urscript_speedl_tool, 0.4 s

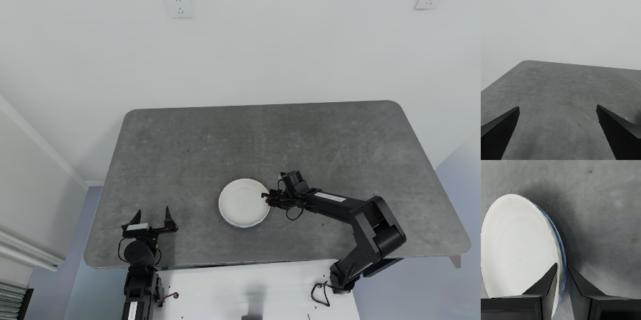R 91 944 454, -52 80 31, 84 54 3, 10. L -307 837 369, -7 13 99, 99 -8 8, 90. Camera 973, -2 82 57, 100 2 0

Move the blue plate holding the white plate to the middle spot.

speedl(in_tool([0.001, 0.003, 0.002, 0.00, 0.01, 0.00]), a=5) # right
rq_move(182) # right
speedl(in_tool([0.000, 0.000, 0.000, 0.00, 0.00, 0.00]), a=5) # left
rq_move(0) # left
